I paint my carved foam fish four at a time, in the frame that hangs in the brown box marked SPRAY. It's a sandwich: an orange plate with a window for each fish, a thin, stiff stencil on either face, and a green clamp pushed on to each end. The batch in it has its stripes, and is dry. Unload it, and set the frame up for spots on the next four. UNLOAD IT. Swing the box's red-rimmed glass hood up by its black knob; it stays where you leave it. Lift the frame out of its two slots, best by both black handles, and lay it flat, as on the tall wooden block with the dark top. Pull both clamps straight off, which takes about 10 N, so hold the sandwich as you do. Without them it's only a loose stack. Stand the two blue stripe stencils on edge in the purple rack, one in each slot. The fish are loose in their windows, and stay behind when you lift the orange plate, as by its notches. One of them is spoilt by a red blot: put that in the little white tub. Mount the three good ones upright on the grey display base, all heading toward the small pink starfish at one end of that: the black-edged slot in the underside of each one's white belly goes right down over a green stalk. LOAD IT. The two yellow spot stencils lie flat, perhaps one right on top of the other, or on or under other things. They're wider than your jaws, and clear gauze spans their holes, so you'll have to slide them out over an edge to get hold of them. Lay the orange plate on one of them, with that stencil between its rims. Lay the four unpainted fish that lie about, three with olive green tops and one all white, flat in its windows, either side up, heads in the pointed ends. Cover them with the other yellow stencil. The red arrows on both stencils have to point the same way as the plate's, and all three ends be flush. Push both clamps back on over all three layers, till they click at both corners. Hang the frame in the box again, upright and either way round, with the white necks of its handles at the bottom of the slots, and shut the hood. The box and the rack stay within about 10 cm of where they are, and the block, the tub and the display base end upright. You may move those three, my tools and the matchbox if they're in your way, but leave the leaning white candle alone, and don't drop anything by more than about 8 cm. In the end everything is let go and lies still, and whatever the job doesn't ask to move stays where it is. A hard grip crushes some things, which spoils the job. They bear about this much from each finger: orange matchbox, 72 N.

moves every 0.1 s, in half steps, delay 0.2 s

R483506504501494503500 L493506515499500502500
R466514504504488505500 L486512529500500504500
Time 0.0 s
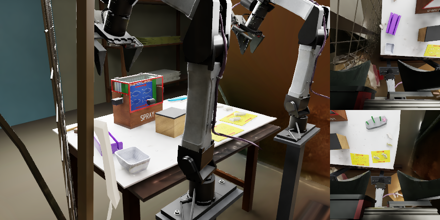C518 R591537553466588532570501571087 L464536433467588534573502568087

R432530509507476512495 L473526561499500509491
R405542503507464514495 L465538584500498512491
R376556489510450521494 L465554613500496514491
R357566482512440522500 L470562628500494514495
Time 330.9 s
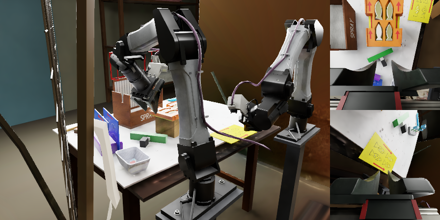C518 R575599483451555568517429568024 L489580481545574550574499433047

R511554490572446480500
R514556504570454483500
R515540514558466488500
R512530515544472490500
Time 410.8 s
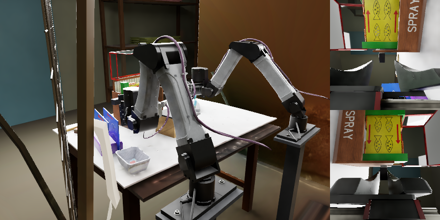C518 R494581559402503482496400503022 L460582508489504599504600496068

R502502504
R502502504
R502502504
R502502504
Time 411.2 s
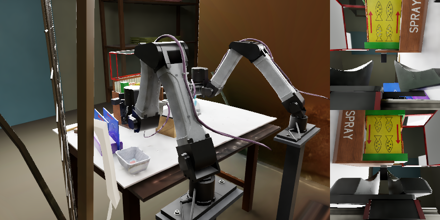C518 R494581559402503482496400503022 L460581508489504599504600497068

R502502504 L502500497
R502502504 L503500492
R502502504 L506500483
R502502504 L510498478
R502502504 L505500484497494486500
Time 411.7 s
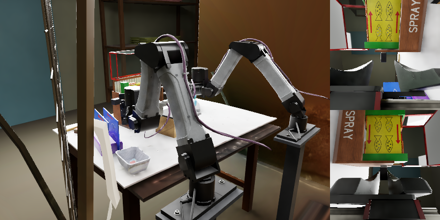C518 R494581559402503482496400503022 L461581506489504599504600497068

R502502504 L502502494497488472500
R502502504 L499502497498476451500
R502502504 L496506495501466436500
R502502504 L496506488504454424495
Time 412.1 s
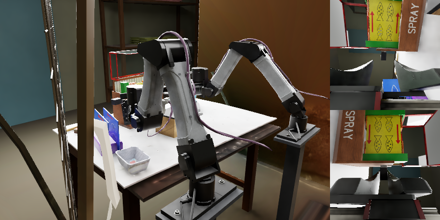C518 R494581559402503482496400503022 L463581505485507599515599496068

R502502504 L493504481508446417495
R502502504 L496486483518442414495
R502502504 L498470489525438414500
R502502504 L506434506535436416500
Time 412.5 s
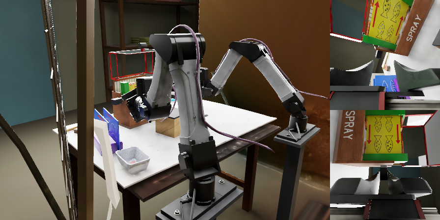C518 R494581559402503482496400503022 L465582504471516594547588500064

R502502504 L511396524547436421500
R502502504 L522354533558438425500
R502502504 L528334535564440430500
R502502504 L536324533566446435495
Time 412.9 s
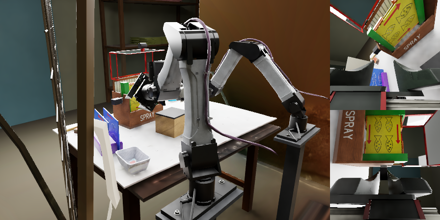C518 R494581559402503482496400503022 L471572505451524584577556529062

R502502504 L538320529565450440495
R502502504 L537326538560456448500
R502502504 L538330548553460455500
R502502504 L531366570537470469500
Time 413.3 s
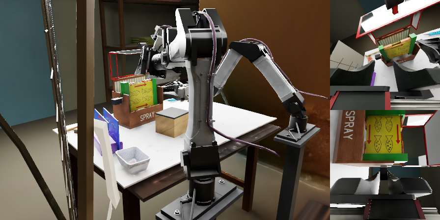C518 R494581559402503482496400503022 L480545512439519577579520558058

R502502504 L522418591519478479500
R502502504 L496484583502484489500
R502502504 L476516570499490494500
R502502504 L474522540497492498500
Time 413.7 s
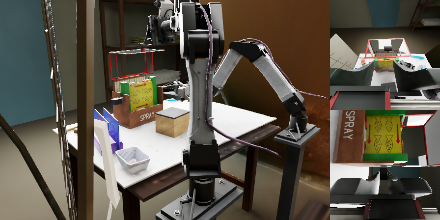C518 R494581559402503482496400503022 L486523521433514573573500568058

R502502504 L482514524
R502502504 L482512512
R502502504 L482512512
R502502504 L482518512494496501500
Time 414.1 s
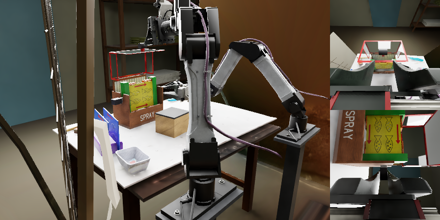C518 R494581559402503482496400503022 L486523527432515571572498569058

R502502504 L482518512494496501500
R502502504 L485520509494498501500
R502502504 L488514504
R502502504 L494504501
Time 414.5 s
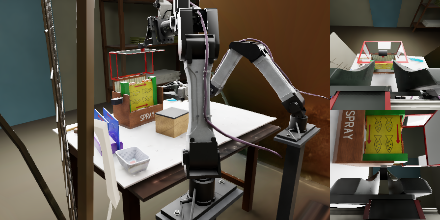C518 R494581559402503482496400503022 L484525528431516570571499570058

R502502504
R502502504
R502502504
R502502504
R502502504
R502502504 L493502510
R502502504 L486504517
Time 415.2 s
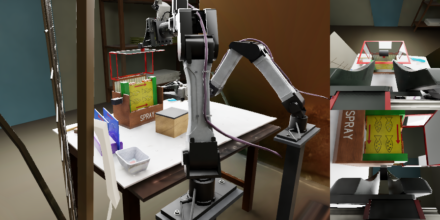C518 R494581559402503482496400503022 L483525528430516570571500571058

R502502504 L480508520
R502502504 L480510520
R502502504 L484508521
R502502504 L490504520
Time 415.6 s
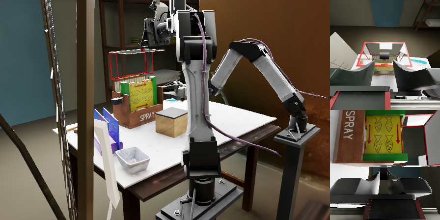C518 R494581559402503482496400503022 L480526530429516568569500572058

R502502504 L496502514
R502502504 L497502512
R502502504 L494502513
R502502504 L492504516
